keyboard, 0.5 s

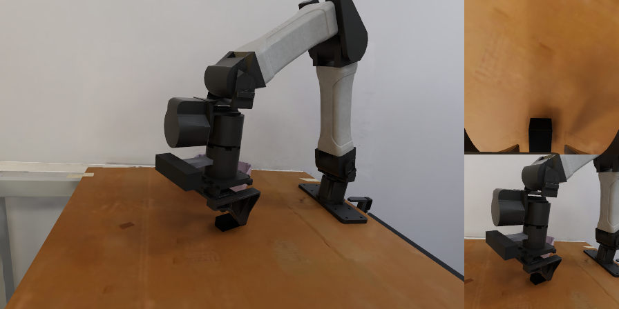R 38 247 459, 3 100 2, -66 1 75, 55. Camera 271, 4 28 96, 99 -14 0

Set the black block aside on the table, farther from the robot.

> r1 w1 x1
